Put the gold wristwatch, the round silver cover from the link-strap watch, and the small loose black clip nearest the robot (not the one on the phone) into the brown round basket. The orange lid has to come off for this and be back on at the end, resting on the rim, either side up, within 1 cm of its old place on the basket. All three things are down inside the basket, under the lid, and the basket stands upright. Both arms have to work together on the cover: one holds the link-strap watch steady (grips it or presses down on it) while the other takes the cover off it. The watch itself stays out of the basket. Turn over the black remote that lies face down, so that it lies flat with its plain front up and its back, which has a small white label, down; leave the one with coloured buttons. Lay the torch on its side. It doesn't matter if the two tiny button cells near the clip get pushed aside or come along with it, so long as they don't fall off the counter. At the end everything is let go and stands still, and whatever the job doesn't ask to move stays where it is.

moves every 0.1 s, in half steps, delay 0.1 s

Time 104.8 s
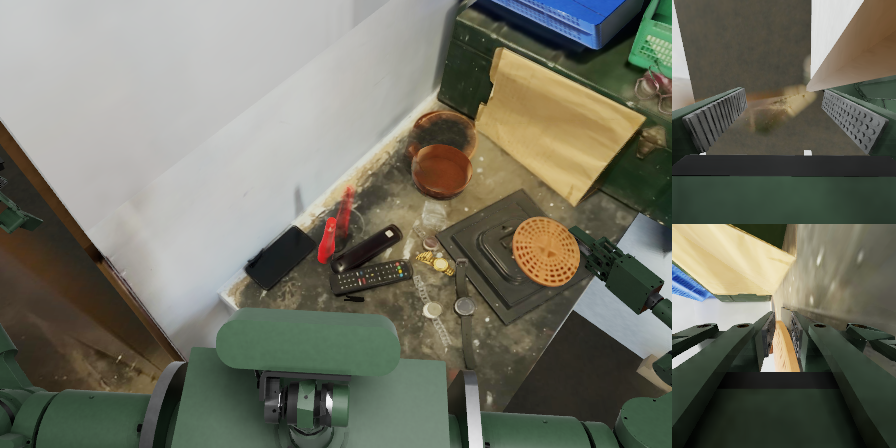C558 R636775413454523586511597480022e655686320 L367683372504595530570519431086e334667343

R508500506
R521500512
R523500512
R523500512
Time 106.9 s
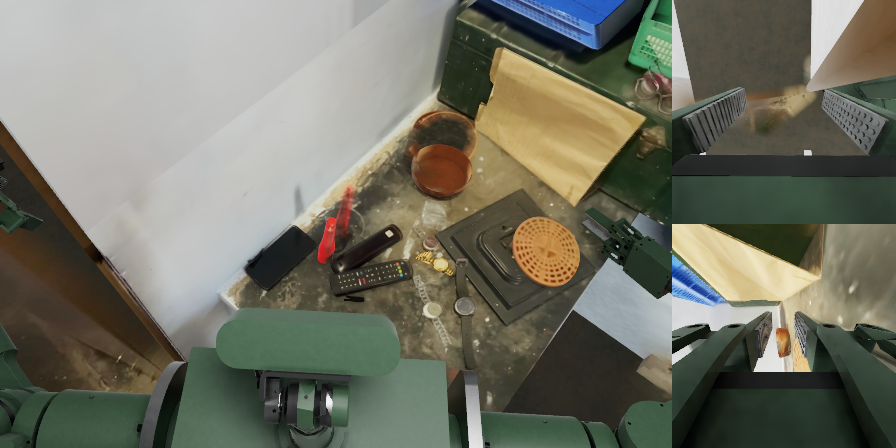C558 R639763418452522585510597480029e656677319 L367683372504595530570519431086e334667343

R381492518500470500500e478496531
R346488515500462500500e469494539
R317484508498456499500e462488546
R296480496499448494500e454484550
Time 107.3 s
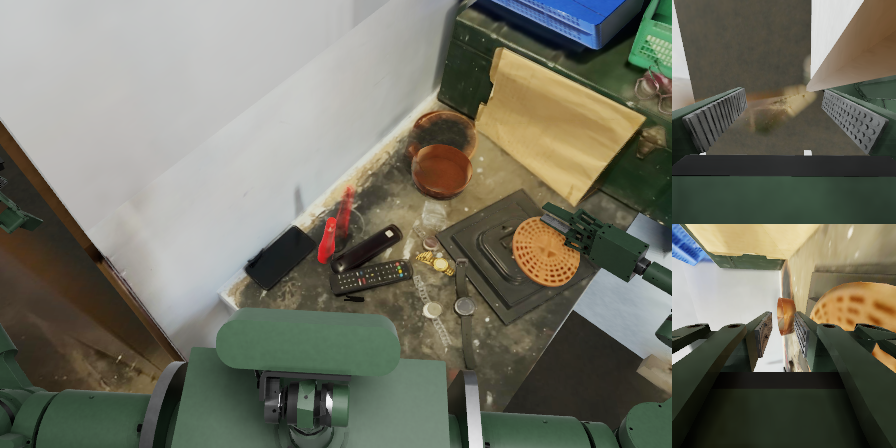C558 R607761420431523568516597483029e650676326 L367683372504595530570519431086e334667343

R283476477501442491500e446482555
R278476456504438488500e435478556
R282478437506434485500e427472556
R296484417508432479500e420468553
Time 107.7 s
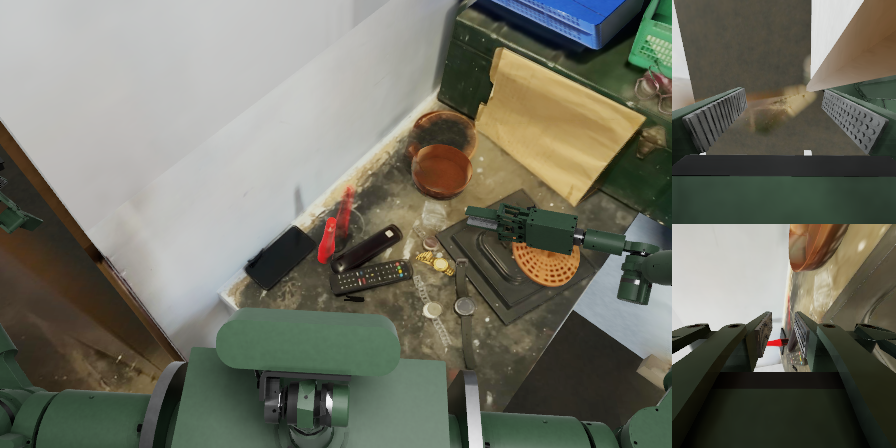C558 R565757413411529536529596494029e639672336 L367683372504595530570519431086e334667343

R315490401512430474500e412460547
R336498392514430471500e405456543
R365508390517432466500e399450534
R395516392524432463500e396446524
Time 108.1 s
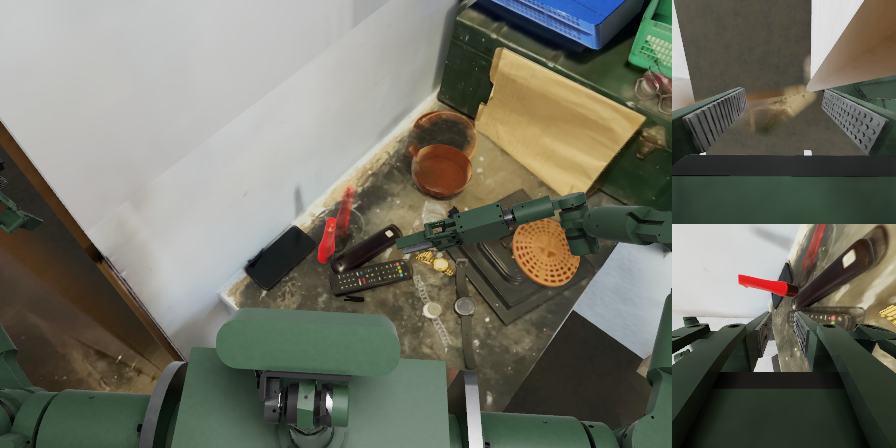C558 R525757388415550487546585526029e617662346 L367683372504595530570519431086e334667343

R423524405528434461500e395446516
R446528421532438459500e395446506
R466528438534440460500e396448497
R480526459535444461500e398452488
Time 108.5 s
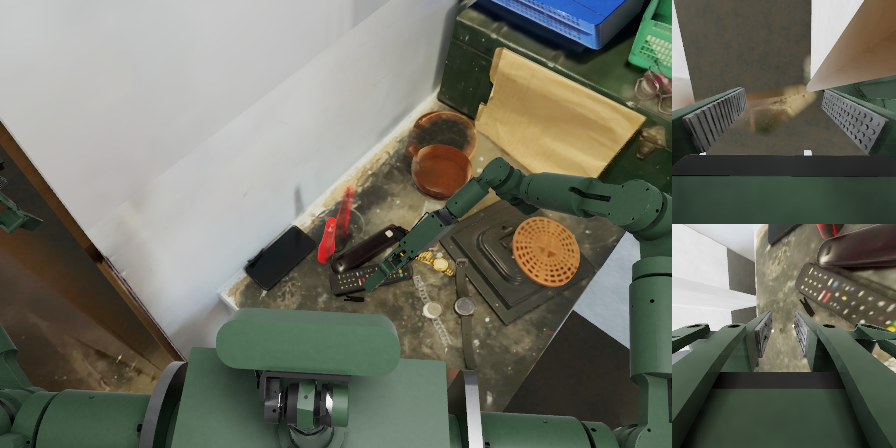C558 R513763370447578468546559566029e595651348 L367683372504595530570519431086e334667343

R489524477537450462500e402454481
R495516494537452465500e409458476
R497510508537456470500e417464472
R497504515534462473500e425470471
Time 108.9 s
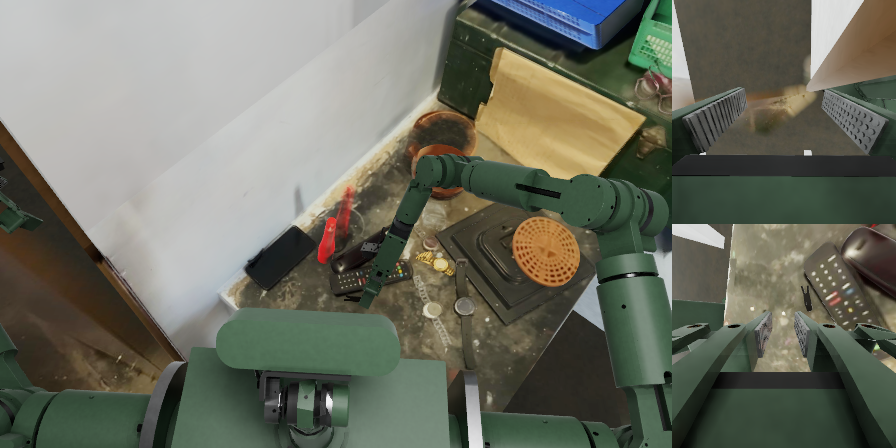C558 R512767369480596479529526592029e576643344 L367683372504595530570519431086e334667343

R496500519529466477500e435476470
R495496521526472482500e444482472
R493494520522478486500e458484477
R495496514515484489500e470492483
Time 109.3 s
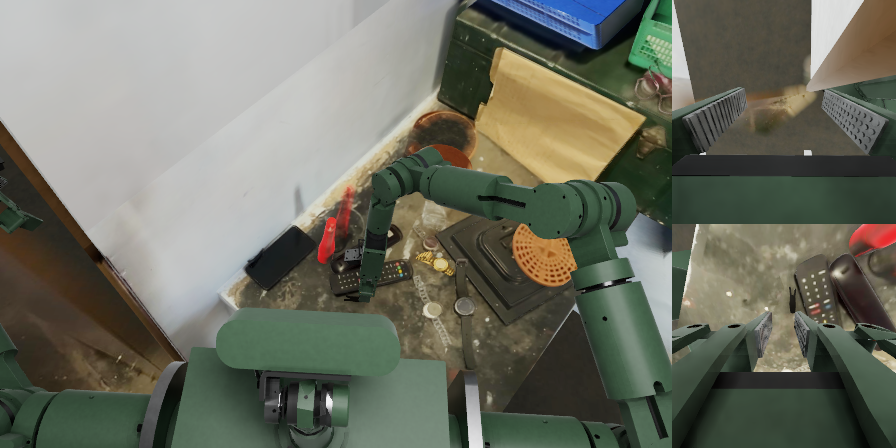C558 R511767373497600496510504599029e564638338 L367683372504595530570519431086e334667343

R497498508507490493500e481496492
R498498503e494498495
hold
hold
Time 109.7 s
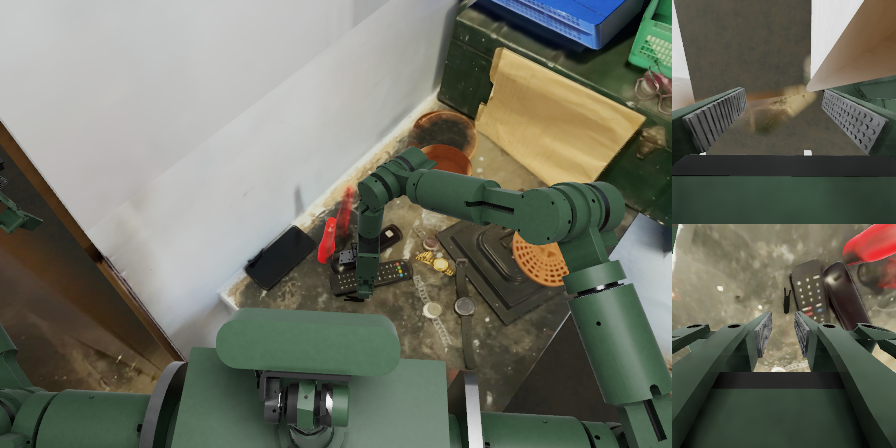C558 R511767374500600500506500600029e561638337 L367683372504595530570519431086e334667343

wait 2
R500512500
R499524502
R497526500
R498526499
R500528500500498500496
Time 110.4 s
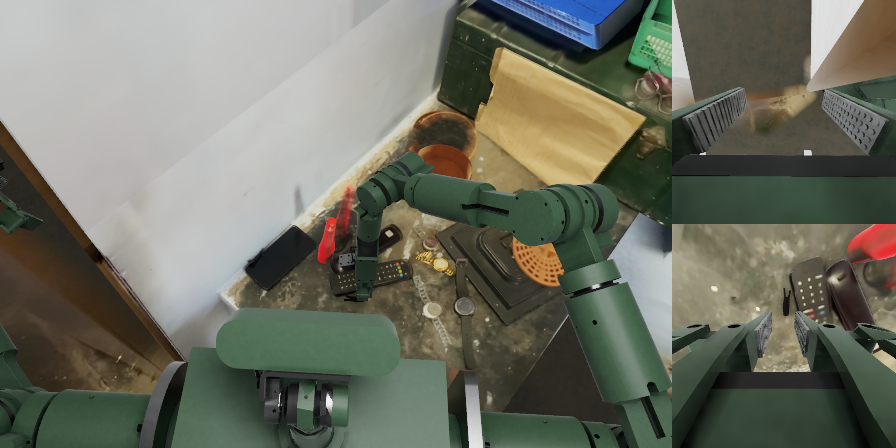C558 R510772374500600500506500600029e560641338 L367683372504595530570519431086e334667343

R499528502
R499526502500498500495
R500526500
R500524500
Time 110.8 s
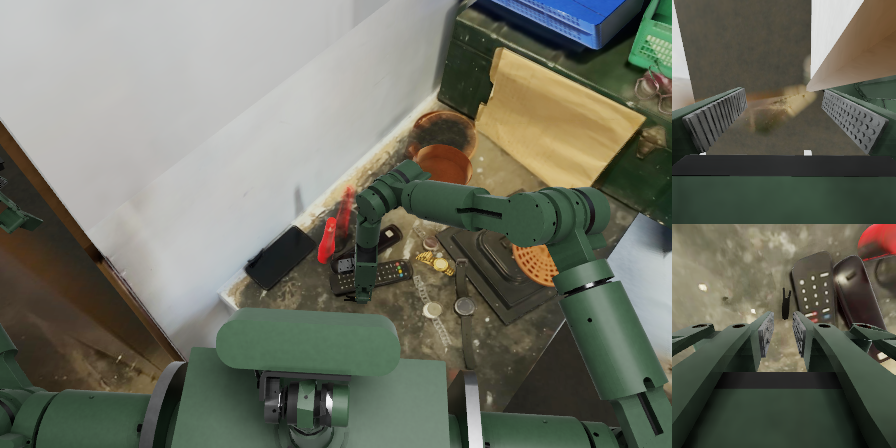C558 R510778374500600500504500600024e559644340 L367683372504595530570519431086e334667343

R500522500
R500522500
R500522500
R500516497
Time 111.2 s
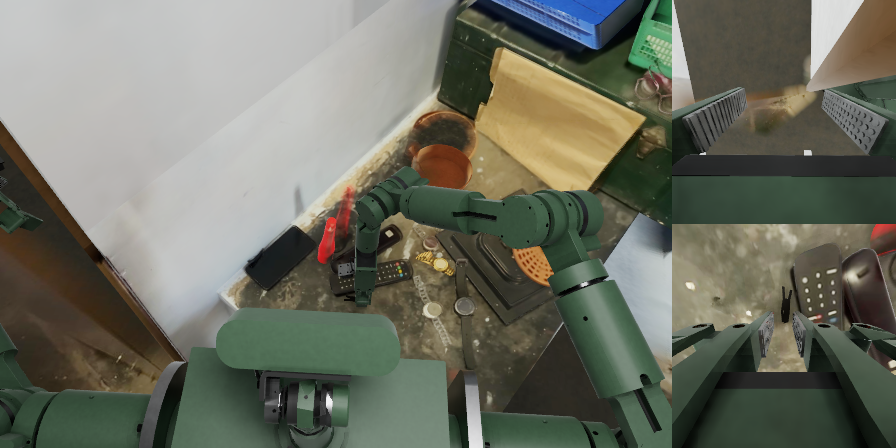C558 R510782374500600500504500600024e558647341 L367683372504595530570519431086e334667343

R500510497
R500504500500500500495
R500502500500500500495
R500500500500500500493
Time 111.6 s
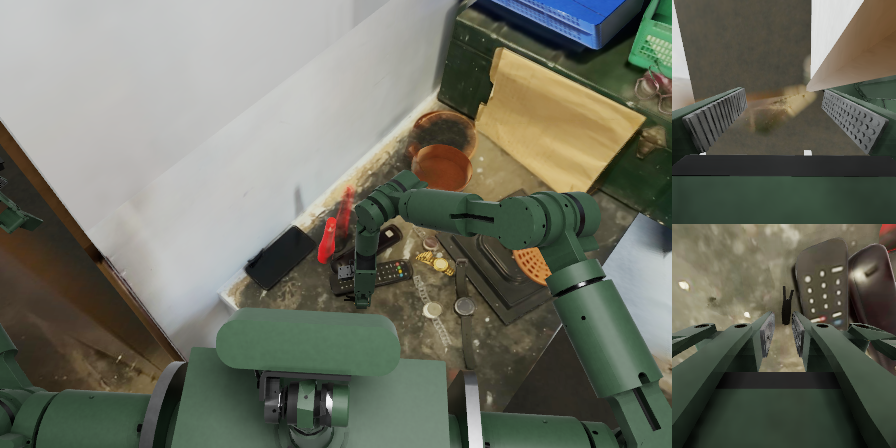C558 R510783374500600500504500600018e558648341 L367683372504595530570519431086e334667343

R500500500500500500493
R500500500500500500495
R500500500500500500495
R500500500500500500495
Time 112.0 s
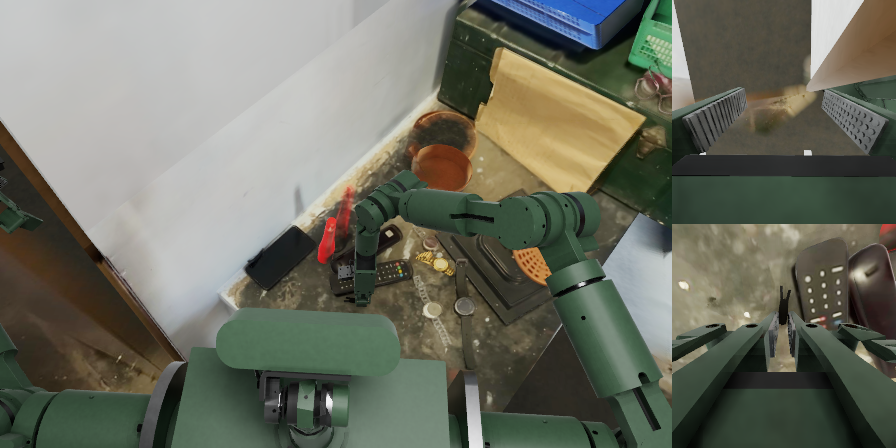C558 R510783374500600500504500600011e558648341 L367683372504595530570519431086e334667343

R500500500500500500495
R500500500500500500495
R500500500500500500506
hold
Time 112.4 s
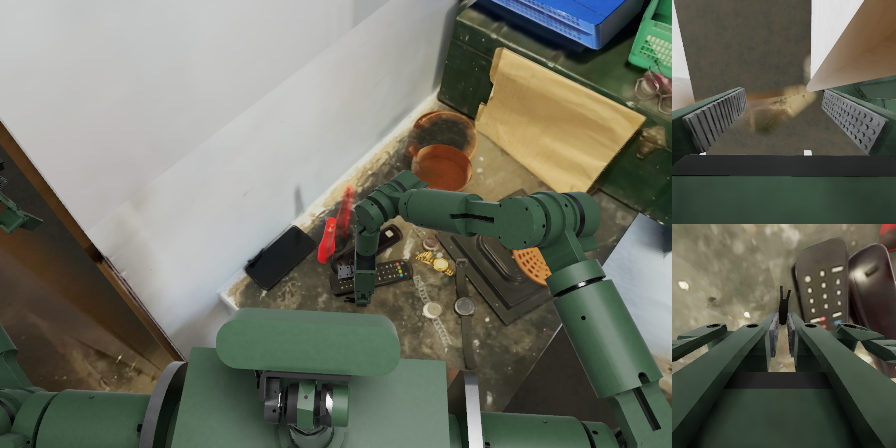C558 R510783374500600500504500600011e558648341 L367683372504595530570519431086e334667343

R500496500
R500492500
R500484500
R500476500
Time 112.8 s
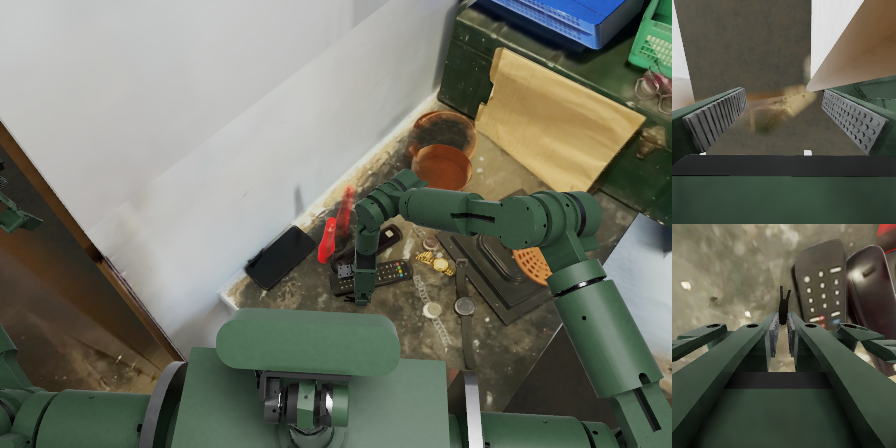C558 R510782374500600500504500600011e558647341 L367683372504595530570519431086e334667343

R499474502
R499474502
R500474500
R500474500
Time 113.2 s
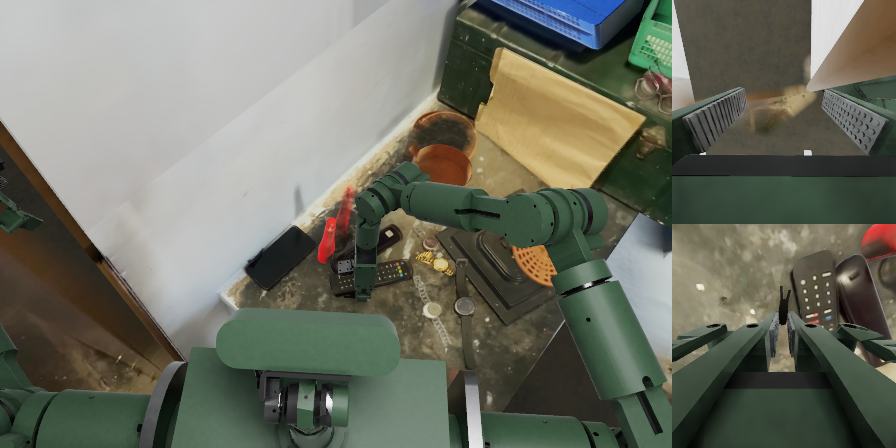C558 R510776374500600500504500600011e559644339 L367683372504595530570519431086e334667343

R500474500
R500474500
R499474502
R499474502
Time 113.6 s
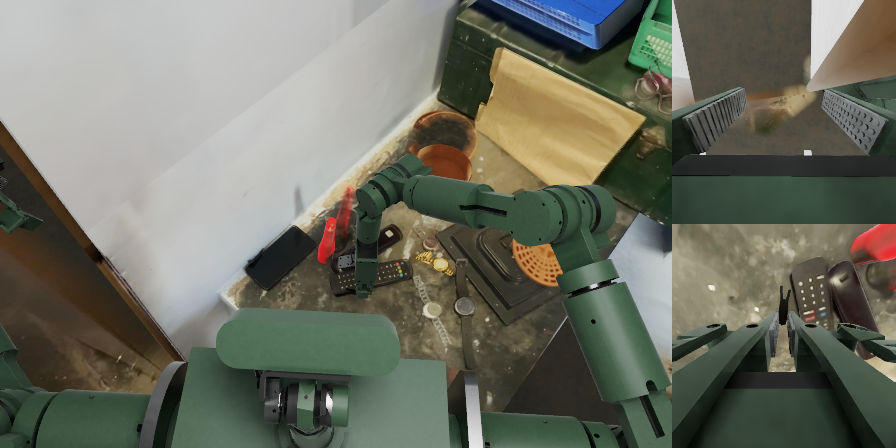C558 R510771374500600500504500600011e560640338 L367683372504595530570519431086e334667343

R500474500
R500474500
R500486503
R499496502
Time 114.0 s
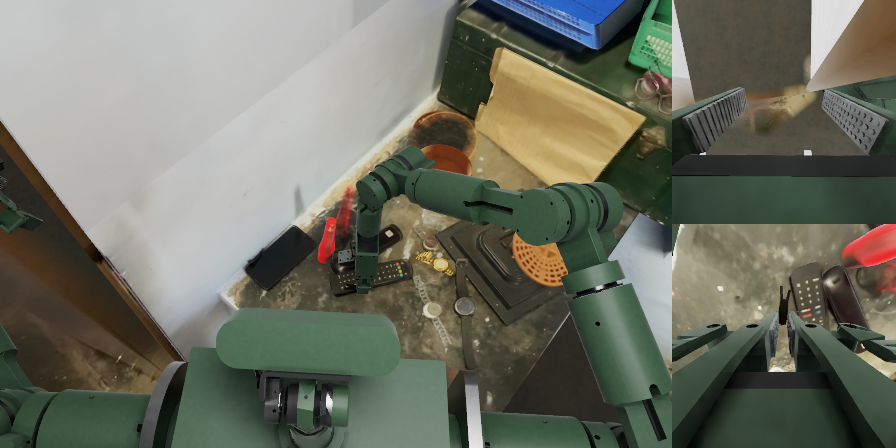C558 R510766374500600500504500600011e561638337 L367683372504595530570519431086e334667343

R500500500
hold
R497502510502506504500e504500501
R492506541506520512500e516504509
R492510583509536521500e530512519
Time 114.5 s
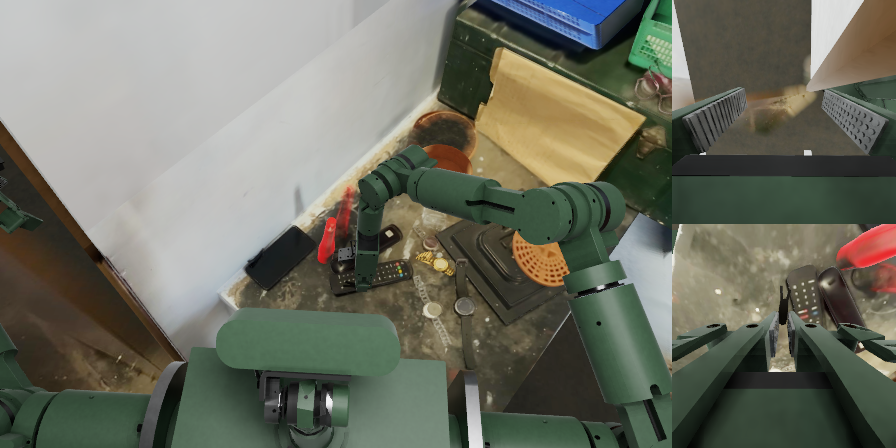C558 R509766377497600501508499600011e562638337 L367683372504595530570519431086e334667343

R500512623513552529500e545520527
R521510658520566534500e557524531
R553508686523574536500e567530531
R594504701526580536500e569534530
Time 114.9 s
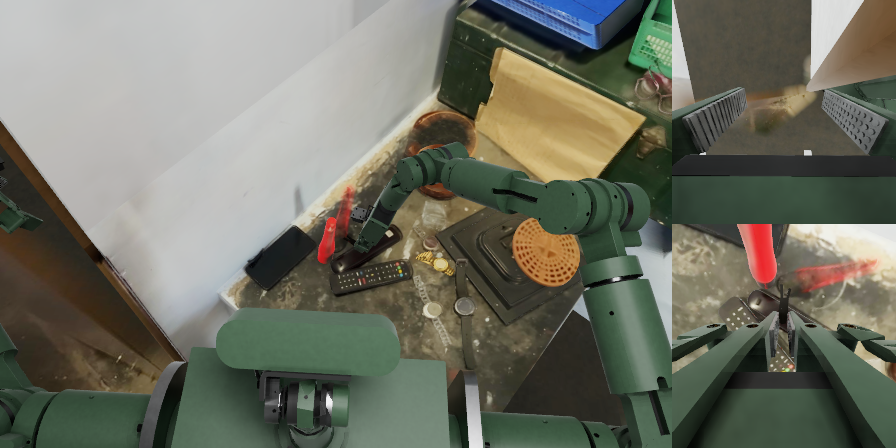C558 R513768412476594524556493582011e574643343 L367683372504595530570519431086e334667343

R637500700527582531500e570536526
R670498682527580527500e568538522
R685498653526572521500e563536516
R678498616523560516500e553530511
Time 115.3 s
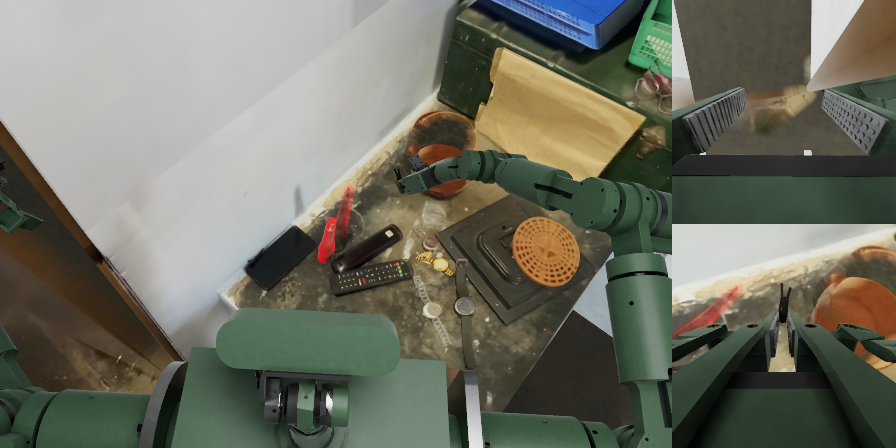C558 R547767452481580556594497535010e587650348 L367683372504595530570519431086e334667343

R648496579519546511500e540524506
R591498541511528505500e523514502
R533502512503510502500e507506500
R505500504
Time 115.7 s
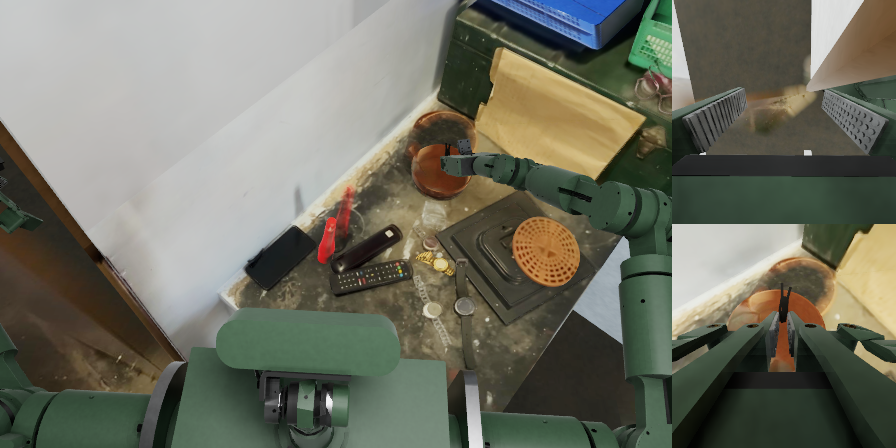C558 R567767463491574567599500513010e594654349 L367683372504595530570519431086e334667343

hold
hold
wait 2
R501512498
R501524498
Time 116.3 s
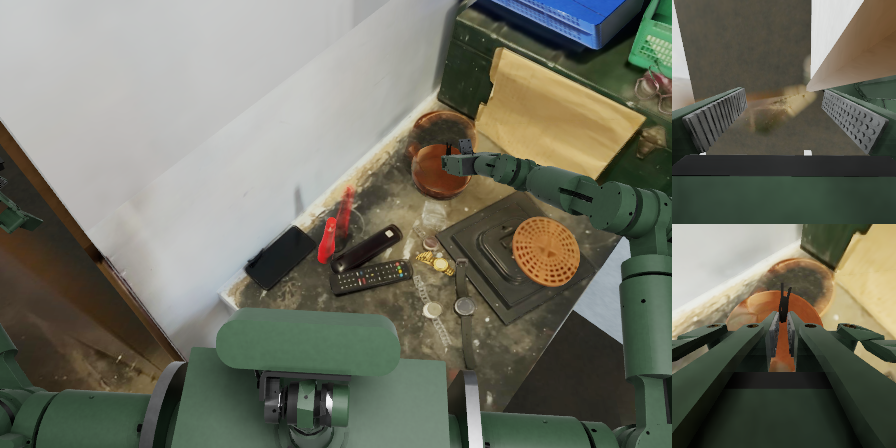C558 R567768463491574567599500513010e594655349 L367683372504595530570519431086e334667343

R500528500
R500528500
R500528500
R500528500
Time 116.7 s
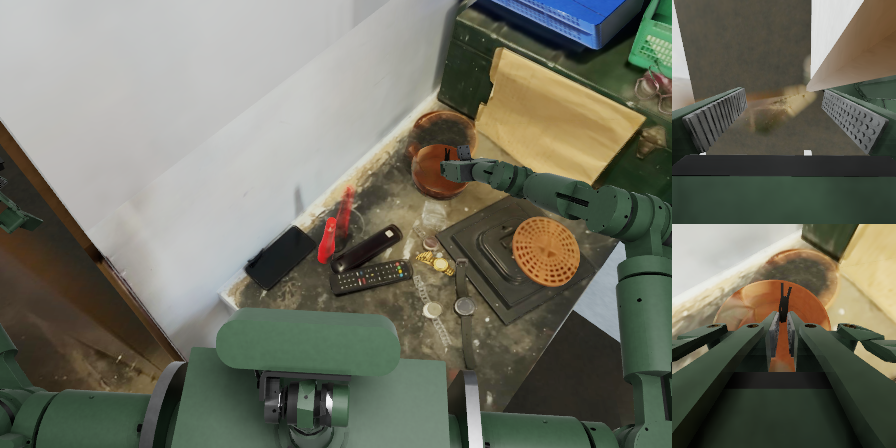C558 R567773463491574567599500513010e595659351 L367683372504595530570519431086e334667343

R500528500
R500528500
R501522498
R500514497
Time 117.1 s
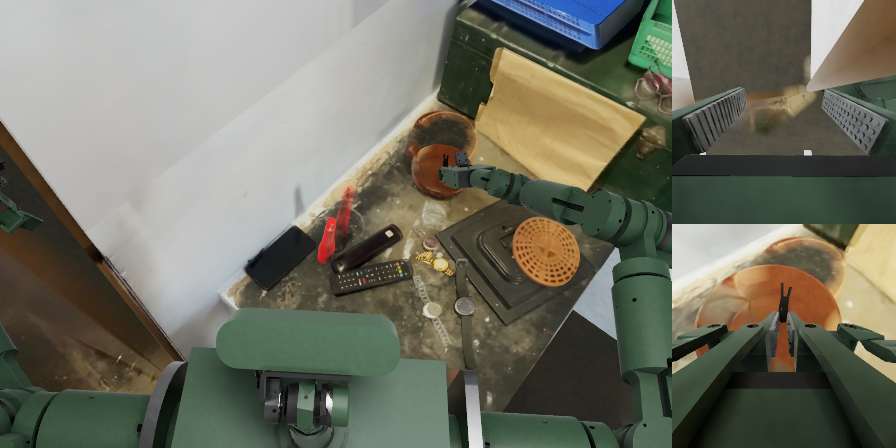C558 R567779463491574567599500513010e595663352 L367683372504595530570519431086e334667343

R500506500500500500514
R500502500500500500514
R500500500500500500512
hold
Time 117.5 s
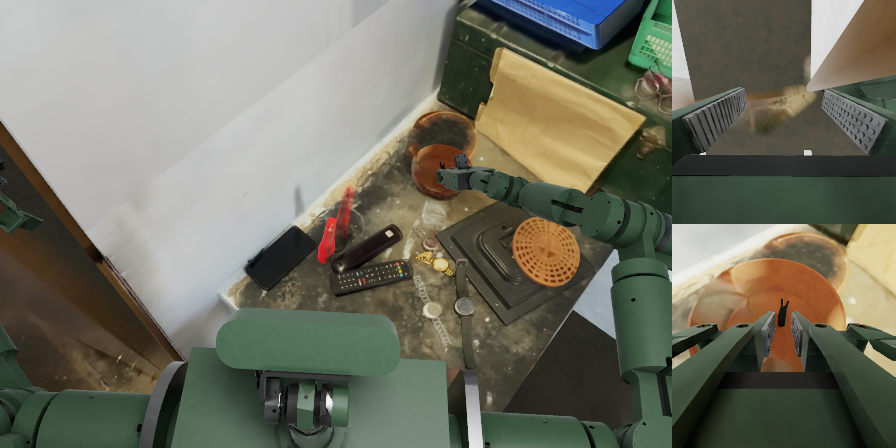C558 R567780463491574567599500513023e595664352 L367683372504595530570519431086e334667343

hold
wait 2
R500488500
R500476500
R499472502
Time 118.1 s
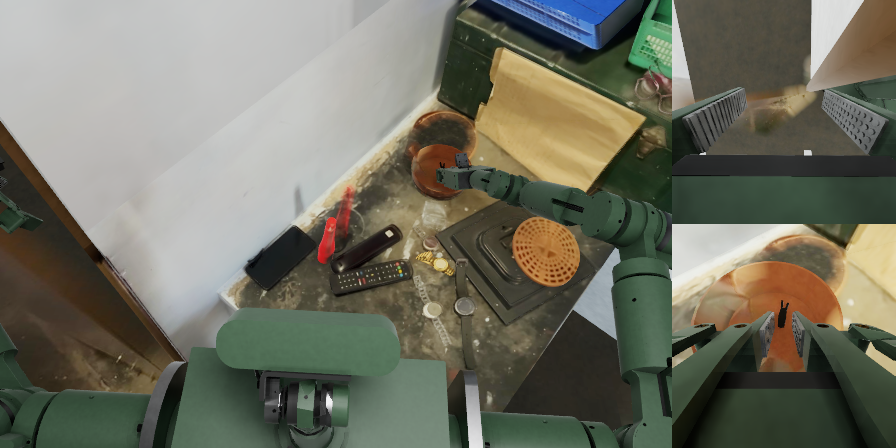C558 R567777463491574567599500513023e595662351 L367683372504595530570519431086e334667343

R499472502
R500470500
R500470500
R500472500500500500508
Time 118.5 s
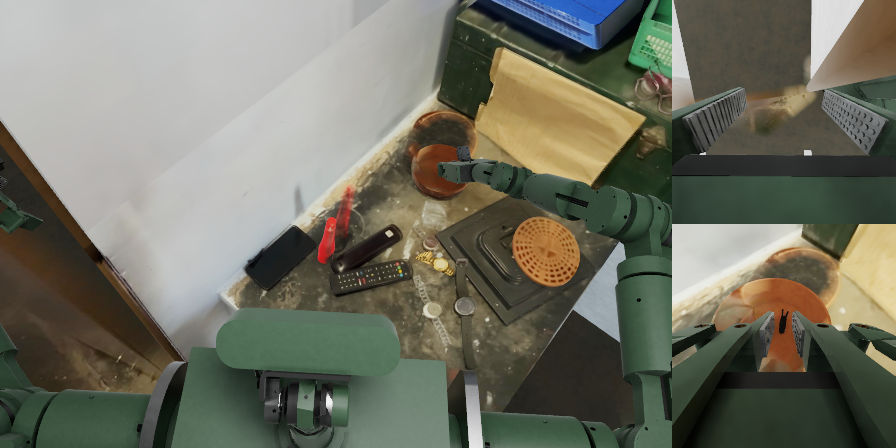C558 R567771463491574567599500513023e595657350 L367683372504595530570519431086e334667343

R500474500500500500508
R500476500500500500513
R500476500500500500509
R500474500500500500513
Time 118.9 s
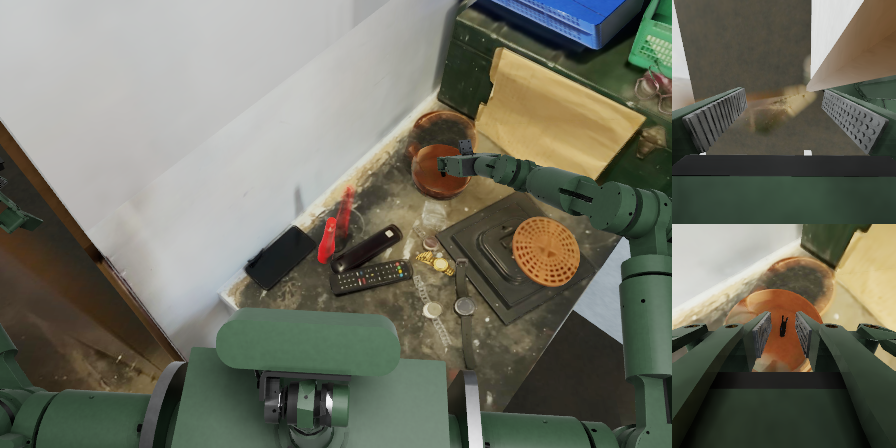C558 R567766463491574566599500513035e594653349 L367683372504595530570519431086e334667343

R500474500500500500509
R499486502500500500506
R499496502
hold
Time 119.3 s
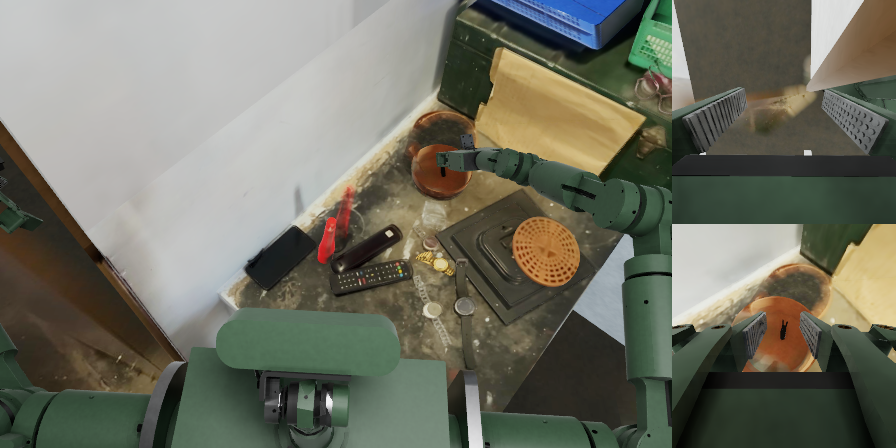C558 R567763463491574566599500514043e594651348 L367683372504595530570519431086e334667343

hold
L500504503e502504501
L500516507e501520506
L498534513501500498500e501540508
L496550519500500497500e503560510
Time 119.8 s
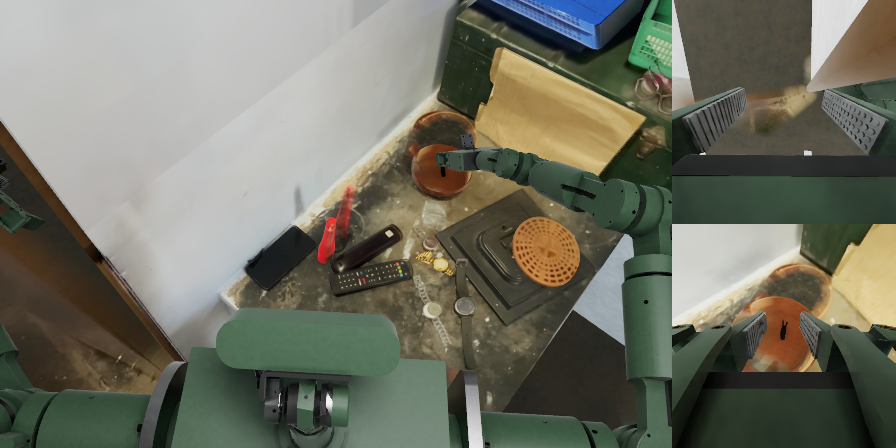C558 R567763463491574566599500513043e594651348 L367686373504595531570519432086e334670344

L494564523499500494500e505574511
L493578520499498494500e506590505
L489590515499496492500e505600496
L484596508499494492500e505608486
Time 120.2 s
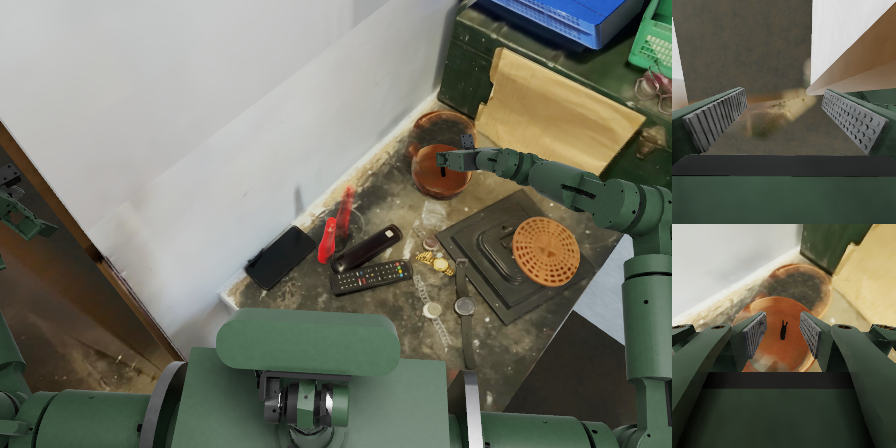C558 R567763463491574566599500513043e594651348 L366700377507595531572516433086e335686345

L478600499497490490500e508612476
L472602487495486489500e507612463
L468604477494482491500e505608452
L462600468496480492500e507600443
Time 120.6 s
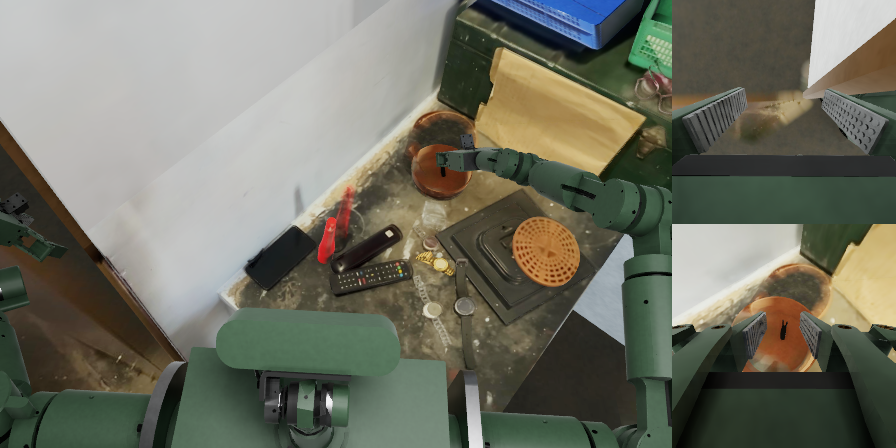C558 R567763463491574566599500513043e594651348 L359724376512595530580509441086e336712337

L459592458495478494500e506590437
L460582454494478495500e504576436
L461570452492480497500e504562439
L466556455494484498500e504548446
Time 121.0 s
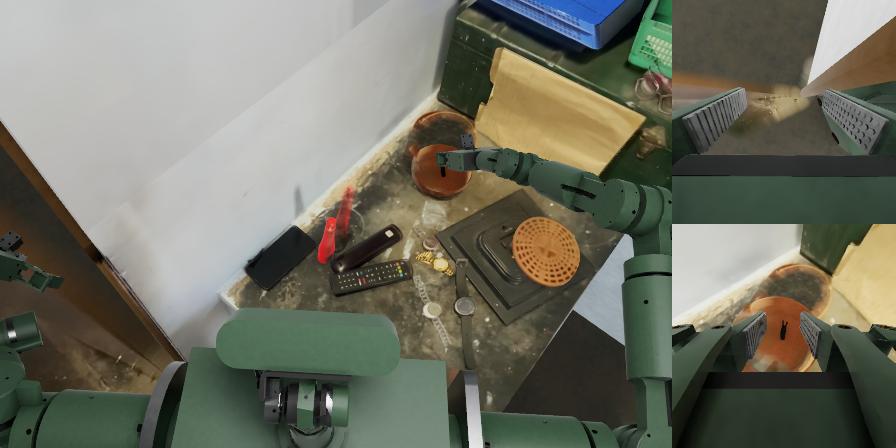C558 R567763463491574566599500513043e594651348 L350741367510595528589504454086e337728325

L474540464496488499500e503534458
L485524477496492499500e502518474
L494510491e500506490
hold
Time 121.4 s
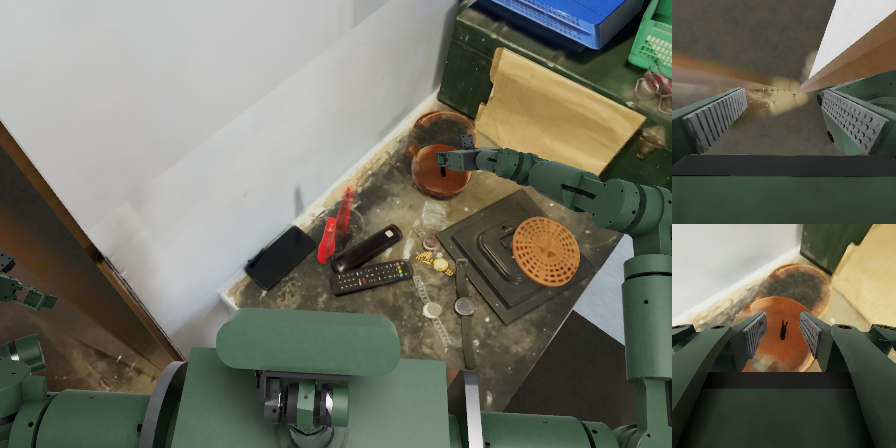C558 R567763463491574566599500513043e594651348 L347747362509596526591502460086e338734319

hold
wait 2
L512514497497500500500e508510496
L548554485487502501500e529532484
L596600463476506500500e555558465
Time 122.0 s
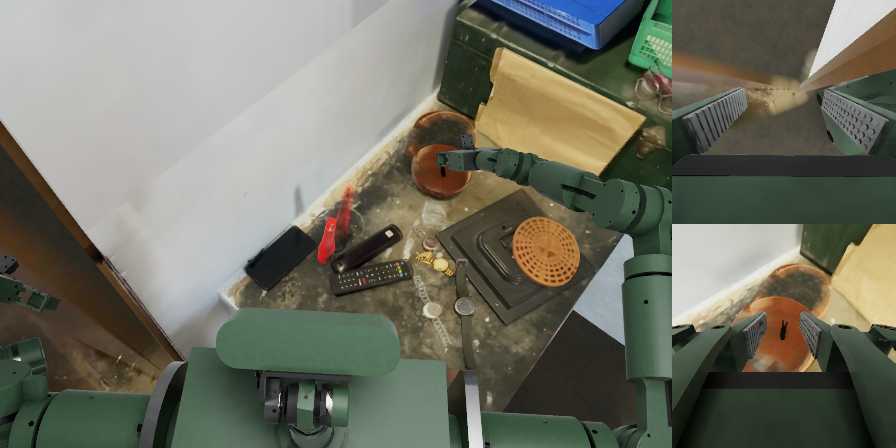C558 R567763463491574566599500513043e594651348 L351752361509597523591501459086e342738315

L636632431468510497500e578576443
L669640395464510491500e597582417
L690626366466510485500e606576397
L695596349470508481500e607560385
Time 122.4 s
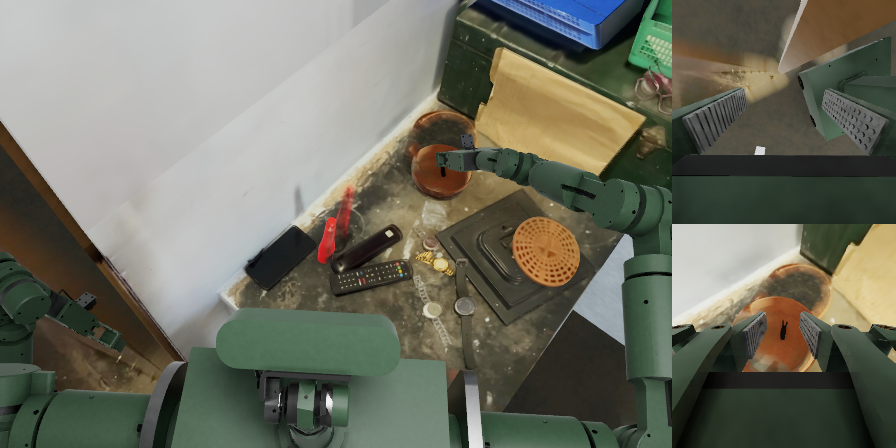C558 R567763463491574566599500513043e594651348 L386780341515599498588485455086e359752301

L678560352474506479500e600540389
L642528378480502480500e580520410
L587508424487500488500e547508445
L531502471494500495500e518502481
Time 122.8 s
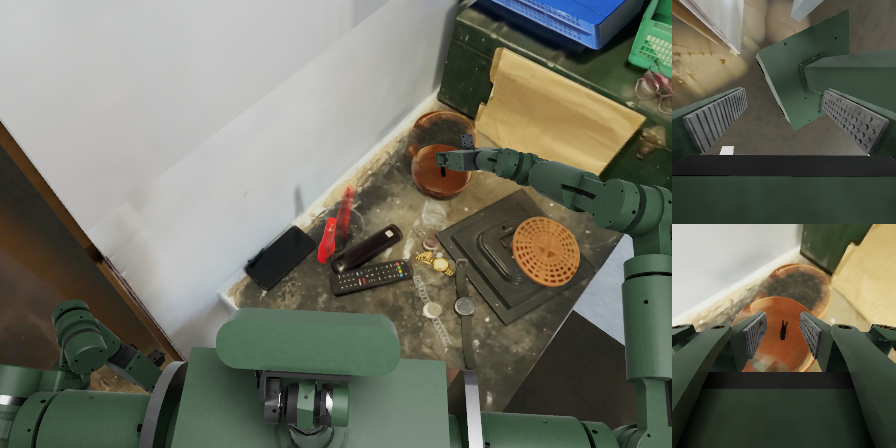C558 R567763463491574566599500513043e594651348 L415788316528595483584467456086e375759284

L506500495
hold
hold
hold
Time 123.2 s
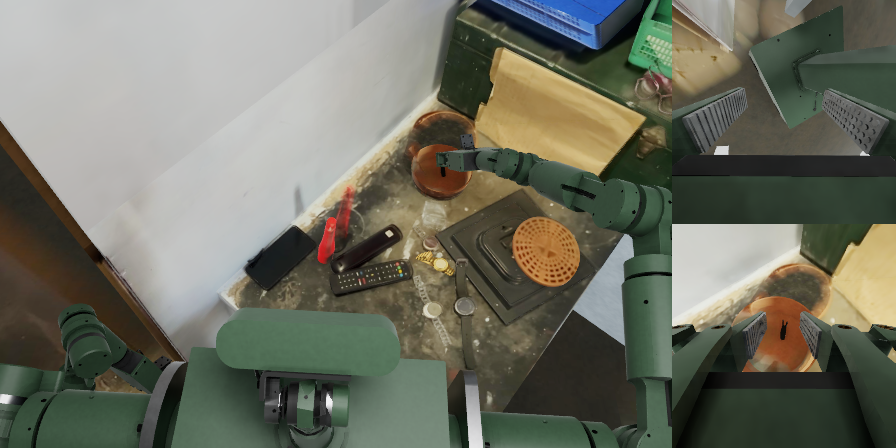C558 R567763463491574566599500513043e594651348 L416788315528594482584467457086e377759283

hold
L508500506501500498500e500500503
L530498519504504495500e505500514
L560496536507506490500e513500529
L591492551512508487500e520500541
L618486563514510483500e526498556
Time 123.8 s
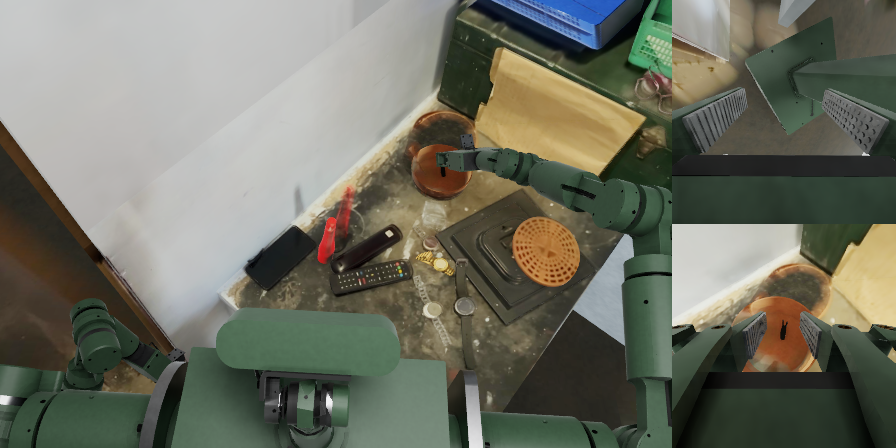C558 R567763463491574566599500513043e594651348 L429787323534593486580464452086e380759288

L641478567516514482500e533494571
L660470566517516480500e539488580
L676462560520518480500e542482582
L683458551521518481500e546476587
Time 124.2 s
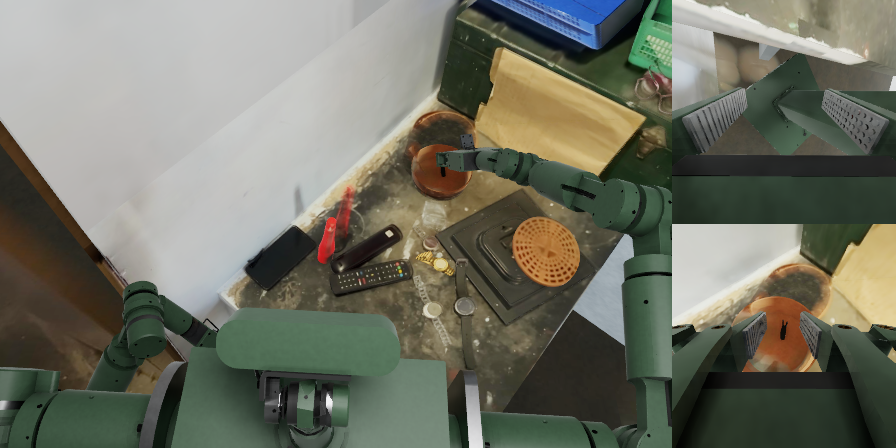C558 R567763463491574566599500513043e594651348 L464781337547588493567459438086e388756304

L686458540521520481500e547468588
L684462529523520482500e548460587
L678466517523520485500e550452585
L666474509525520489500e552444582
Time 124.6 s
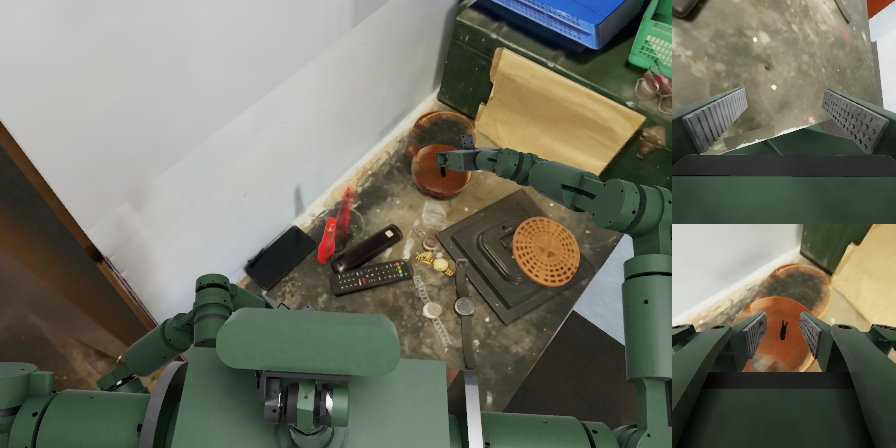C558 R567763463491574566599500513043e594651348 L499773343558582499553462425086e397749320

L653484507527518490500e552438575
L639494506527518490500e550434568
L622502509527518493500e548432559
L604508516528516495500e548432549
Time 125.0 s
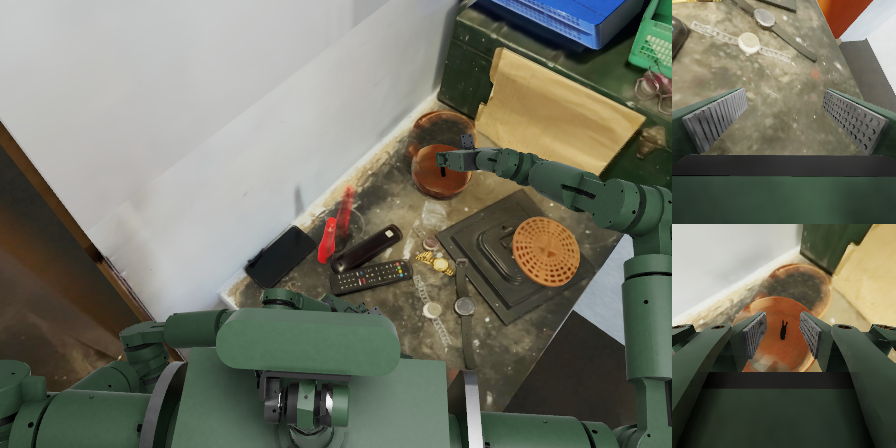C558 R567763463491574566599500513043e594651348 L535770344565576507538476411086e409735336

L588512522525512496500e544434542
L573514525524512498500e540438534
L559512530524510498500e535444527
L547508531520508497500e528452520
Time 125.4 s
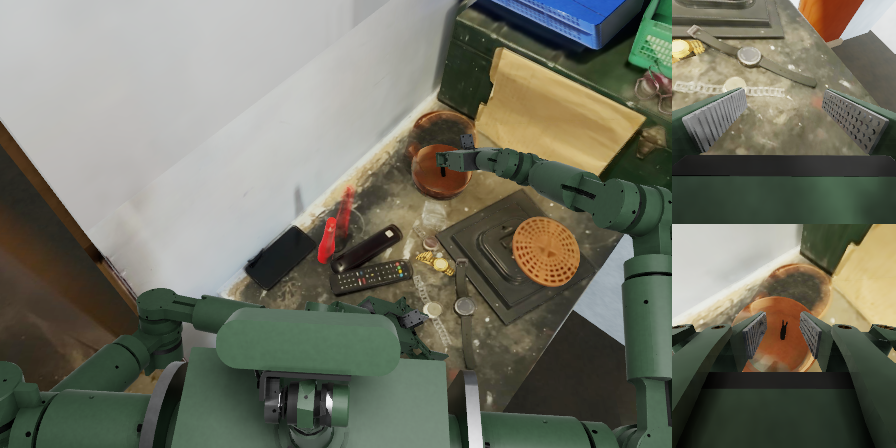C558 R567763463491574566599500513043e594651348 L550773348568572513530489405086e417723343

L535506527516508499500e522462514
L524504522513506499500e516472509
L512502514508504499500e508484506
L504502505e503494502
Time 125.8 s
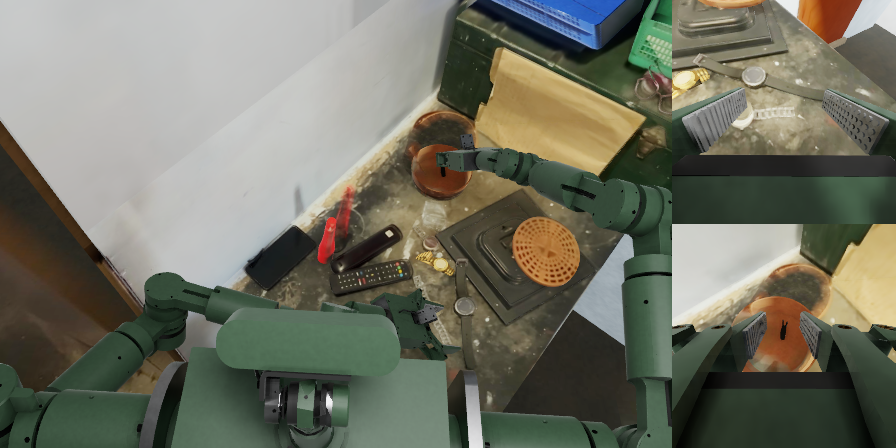C558 R567763463491574566599500513043e594651348 L557774353570569518525500403086e421716346

hold
hold
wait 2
L500502500500500500493
L500506500500500500493
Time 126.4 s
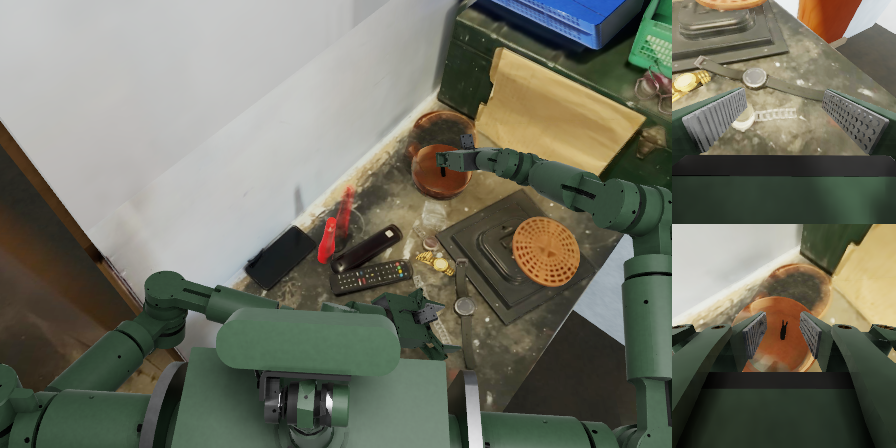C558 R567763463491574566599500513043e594651348 L557774354570569518524500403086e421715346

L500508500499500502485
L500508500499498502485
L500508500500500500485
L498510499500500500485
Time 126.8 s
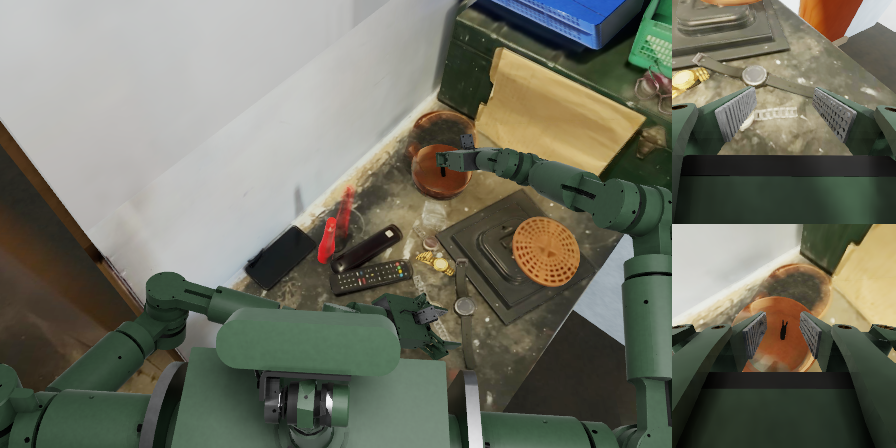C558 R567763463491574566599500513043e594651348 L557776354570569518525500403062e421716346

L500510500500500500485
L501508498500500500485
L500508500500500500485
L500508500500500500485
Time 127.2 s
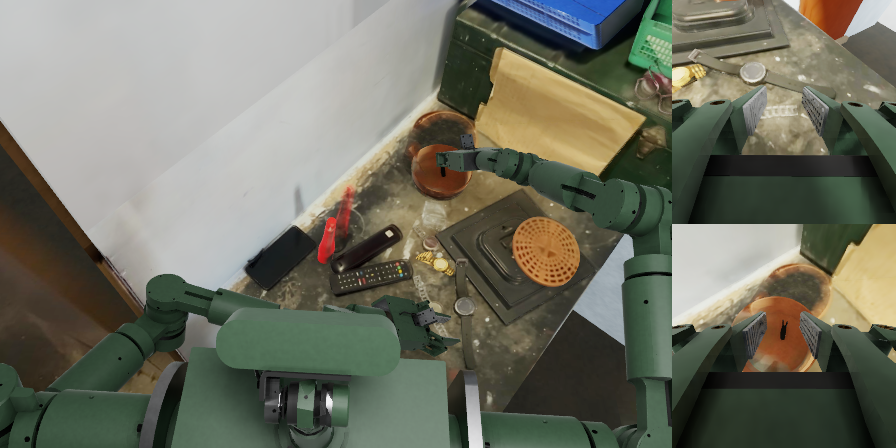C558 R567763463491574566599500513043e594651348 L557778354570569518525500403040e421716345

L500508500500500500485
L500508500500500500485
L498508499500500500485
L498506499500500500487
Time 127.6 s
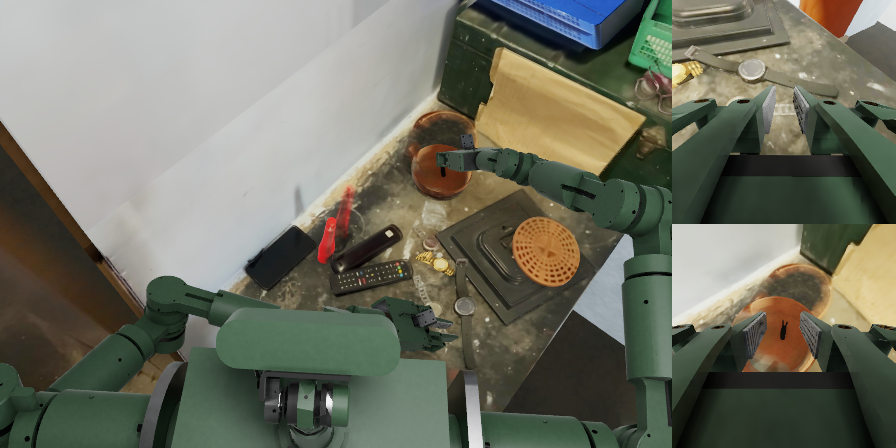C558 R567763463491574566599500513043e594651348 L557779354570569518525500403014e421717345

L500504500500500500491
L500504500500500500493
L500506500500500500495
L500506500
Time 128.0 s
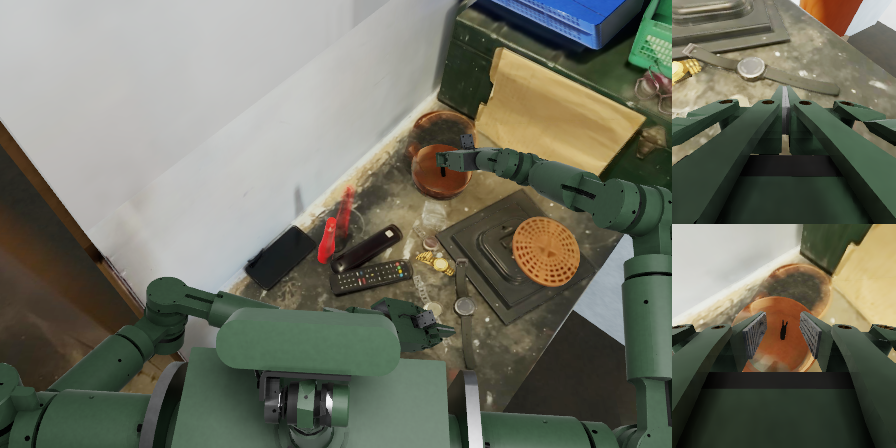C558 R567763463491574566599500513043e594651348 L557780354570569518525500403000e421718345

L500506500
hold
L500502500
L500504500
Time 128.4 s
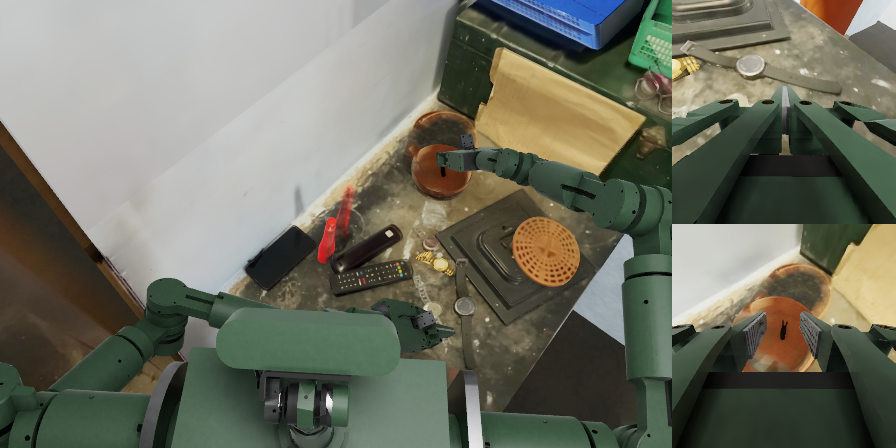C558 R567763463491574566599500513043e594651348 L557781354570569518525500403000e421718344

L500506497
L500506497
L500506500
L499504502
